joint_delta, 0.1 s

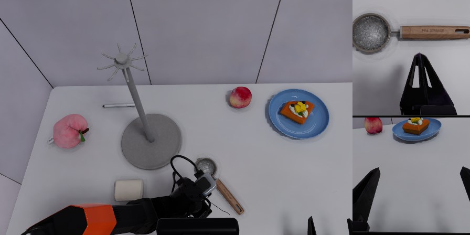R joints -1 0 0 1 -1 7, 126 -335 105, 100 -4 -6, -4 -99 -11, 93. L joints -66 101 -51 -8 11 -5, 205 -31 68, 43 -57 -70, -80 -60 0, 0. Camera -4 -5 883, 49 8 -87, 2 -100 -8

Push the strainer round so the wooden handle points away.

L466526489488507494500
